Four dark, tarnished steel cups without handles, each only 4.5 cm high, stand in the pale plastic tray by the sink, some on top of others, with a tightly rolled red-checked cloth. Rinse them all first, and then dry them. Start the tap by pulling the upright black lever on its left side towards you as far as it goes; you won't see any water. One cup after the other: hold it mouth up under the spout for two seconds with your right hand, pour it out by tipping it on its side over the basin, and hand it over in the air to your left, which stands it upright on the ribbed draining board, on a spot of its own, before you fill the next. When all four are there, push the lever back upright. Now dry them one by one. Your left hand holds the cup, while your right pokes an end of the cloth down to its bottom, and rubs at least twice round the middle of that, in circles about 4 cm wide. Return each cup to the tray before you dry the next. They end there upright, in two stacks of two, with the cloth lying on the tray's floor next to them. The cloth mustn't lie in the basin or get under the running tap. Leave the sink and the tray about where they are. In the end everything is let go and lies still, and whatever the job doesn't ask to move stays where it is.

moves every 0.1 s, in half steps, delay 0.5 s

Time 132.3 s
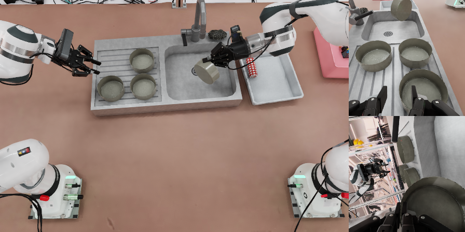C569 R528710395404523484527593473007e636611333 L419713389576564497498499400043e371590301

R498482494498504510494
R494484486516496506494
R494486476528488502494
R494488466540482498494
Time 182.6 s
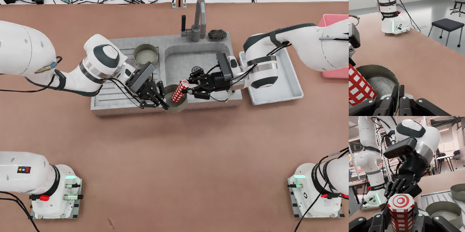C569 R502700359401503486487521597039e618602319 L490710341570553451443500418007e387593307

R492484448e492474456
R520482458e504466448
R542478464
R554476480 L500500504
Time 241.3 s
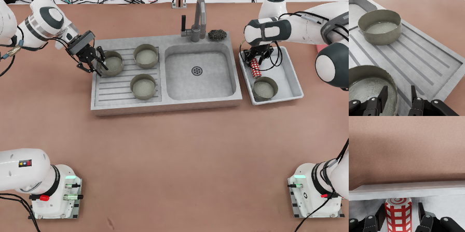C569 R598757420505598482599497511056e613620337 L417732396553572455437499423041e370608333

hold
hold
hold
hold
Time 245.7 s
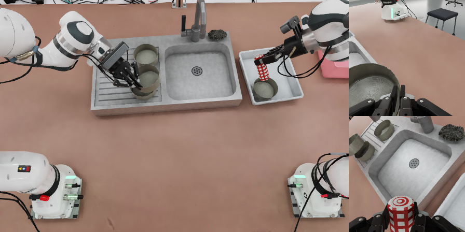C569 R579699385429570508553544572039e637586283 L466712362565557451439500420009e382595313

R411446435522470540490 L559494435498494502491
R413448439522470540490 L559494435498494502491
R414452443522472540490 L552494444
R414458447520472540490 L542494452500496502491
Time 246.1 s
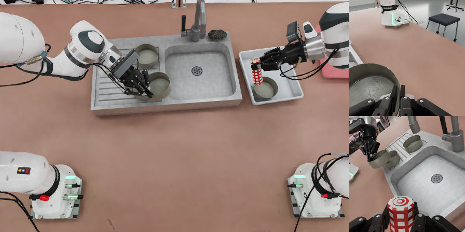C569 R568692376414551505530542586039e638586279 L478713352568554450441500419009e385594311

R412464451518472538490 L522494468
R412468455518472536490 L506494482
R406472465516476532490 L496496492
R400474475514478528490 L492494496502496504491
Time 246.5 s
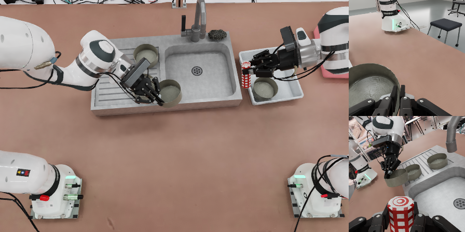C569 R557686368407536499512535593039e638586280 L488713344569552450442499418009e388594310

R394478483510482520490 L492494496
R390480487506484516490 L492494496
R390482491504486512490 L492494494
R390484493502488510490 L492494494
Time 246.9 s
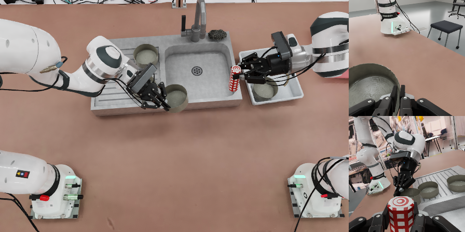C569 R546681361402520490495525597039e636586284 L491713341570551450442499418009e389594310

R390486499500492506490 L492494494
R390492501500494504490 L492492494
R388494503 L492492494
R388494503 L492492494
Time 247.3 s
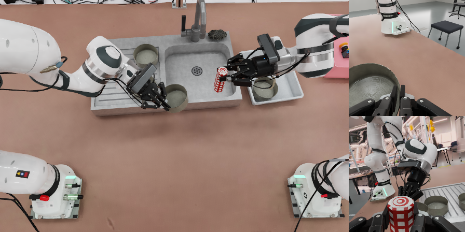C569 R532679359402512485488519597039e631587289 L491713341570551450443499418009e389594310

R388498503 L494492494
R388502503 L494492496
R400524499 L494492496
R412544495 L494492496
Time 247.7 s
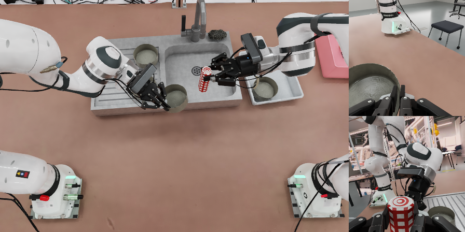C569 R518677359402510483485518597039e626589294 L491713341570551450443499418009e389594309

R438542497 L494494496
R458550494 L494494498
R472548496 L496494498
R478534494 L496494498
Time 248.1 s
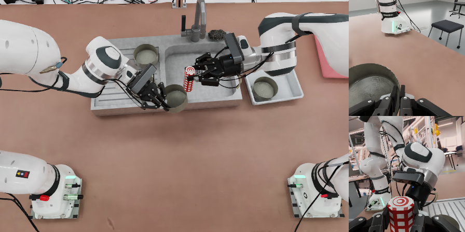C569 R502678358402510483485518597039e620591298 L491713341570552451443499418009e389594309

R480530492 L496494498
R480524488 L496494498
R480516488 L496494498
R480514488 L496496498
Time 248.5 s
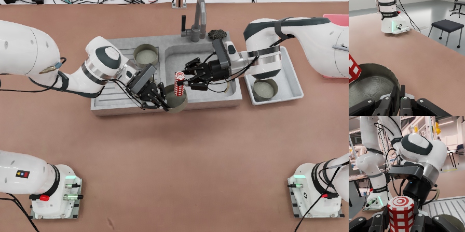C569 R498686358402510483485519597039e615594303 L491713340570552451443499418009e389594308

R480510490 L496498500
R480510490
R480504490
R480506490
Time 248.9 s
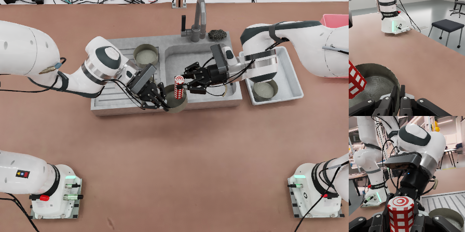C569 R498691358402511483485518597039e613596305 L491712340570552451443499418009e389593308

R480506490
R480508488
R480504490
R480500490
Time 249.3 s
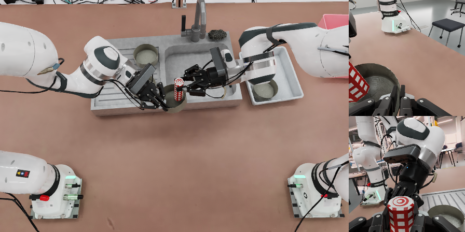C569 R498695357402511483485518597039e612597307 L490712340570553452444499417009e388593307

R482496492
R482494492
R484494490
R484494490
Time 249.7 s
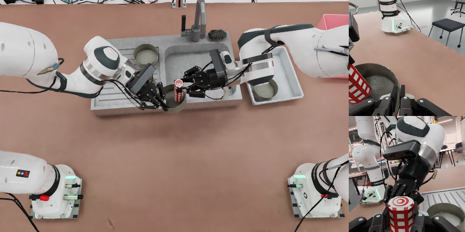C569 R498696357402511483485518597039e611598308 L490712340570553452444499417009e388593307

R484494490
R484494490
R484494490
R484496492
R488496498
R494498502
R500498504
R502498504
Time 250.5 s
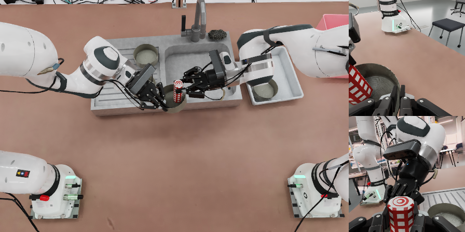C569 R497696356402510482484519597039e611598308 L490712340570553452444499417009e388593307

R502498504
R502498504
R502498504
R502498504
